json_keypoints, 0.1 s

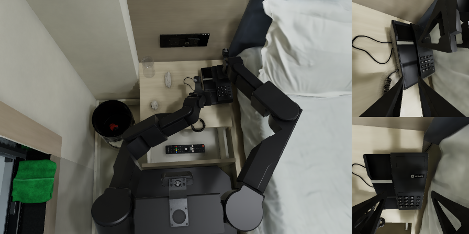R 595 -278 460, 13 -1 -99, 6 -100 1, 95. L 510 -187 448, 52 -52 -68, -18 -84 50, 30. Camera 50 38 1548, 31 -6 -95, -6 -100 4
{"right": {"points": [578.8, -277.3, 579.1, 591.2, -220.6, 459.3, 598.4, -335.6, 461.0]}, "left": {"points": [448.1, -124.4, 529.5, 505.7, -207.6, 460.3, 514.9, -165.6, 435.3]}}

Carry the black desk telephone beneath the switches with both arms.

{"right": {"points": [578.8, -277.3, 579.1, 591.1, -220.3, 459.3, 598.4, -335.9, 461.0]}, "left": {"points": [450.6, -125.6, 521.5, 508.4, -207.6, 451.0, 516.8, -164.7, 425.9]}}
